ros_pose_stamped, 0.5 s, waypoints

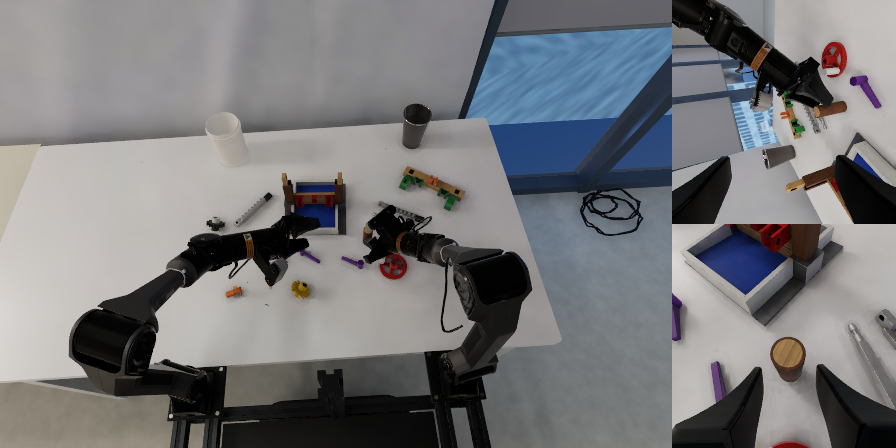R 346 -142 57, 52 46 -72, 64 -77 -3, 41. L 285 21 209, 31 -88 -36, -5 36 -93, 83. Camera -124 -39 979, 49 0 -87, -5 -100 -3
right_pose: {position: {x: 0.3464, y: -0.1425, z: 0.0575}, orientation: {x: -0.874, y: -0.308, z: -0.348, w: 0.141}}
right_gripper: {position: 0.0413}
left_pose: {position: {x: 0.2855, y: 0.0212, z: 0.2089}, orientation: {x: -0.108, y: 0.817, z: -0.554, w: 0.119}}
left_gripper: {position: 0.0835}

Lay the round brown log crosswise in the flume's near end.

right_pose: {position: {x: 0.3620, y: -0.1293, z: 0.0351}, orientation: {x: -0.873, y: -0.307, z: -0.355, w: 0.134}}
right_gripper: {position: 0.0419}
left_pose: {position: {x: 0.2856, y: 0.0212, z: 0.2090}, orientation: {x: -0.108, y: 0.817, z: -0.554, w: 0.119}}
left_gripper: {position: 0.0847}
